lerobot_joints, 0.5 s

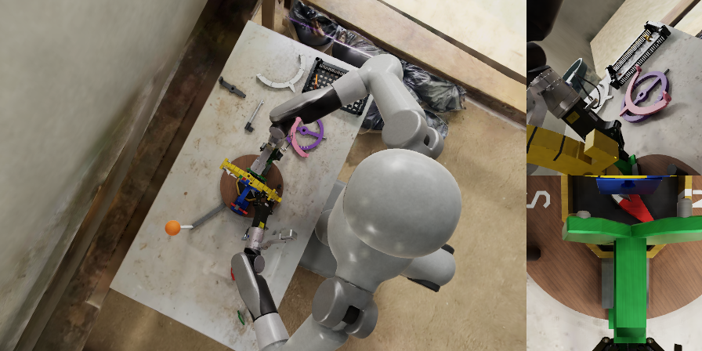R joints 38 45 -69 -97 7 46 46, 344 -113 46, 5 31 -95, 99 -14 0, 0. L joints -15 51 61 -94 19 -33 -9, 291 28 132, 18 -94 -29, -69 9 -72, 20. Camera 256 127 1434, 6 -12 -99, -91 -42 0
{"right_j1.pos": 38.1, "right_j2.pos": 44.6, "right_j3.pos": -68.8, "right_j4.pos": -97.3, "right_j5.pos": 6.9, "right_j6.pos": 45.6, "right_j7.pos": 45.6, "right_grip.pos": 0, "left_j1.pos": -15.5, "left_j2.pos": 51.4, "left_j3.pos": 60.6, "left_j4.pos": -93.8, "left_j5.pos": 18.9, "left_j6.pos": -33.0, "left_j7.pos": -9.0, "left_grip.pos": 29}

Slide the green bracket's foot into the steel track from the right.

{"right_j1.pos": 38.3, "right_j2.pos": 41.9, "right_j3.pos": -69.3, "right_j4.pos": -95.7, "right_j5.pos": 6.4, "right_j6.pos": 46.7, "right_j7.pos": 45.3, "right_grip.pos": 0, "left_j1.pos": -15.5, "left_j2.pos": 51.4, "left_j3.pos": 60.6, "left_j4.pos": -93.8, "left_j5.pos": 18.9, "left_j6.pos": -33.0, "left_j7.pos": -9.0, "left_grip.pos": 0}
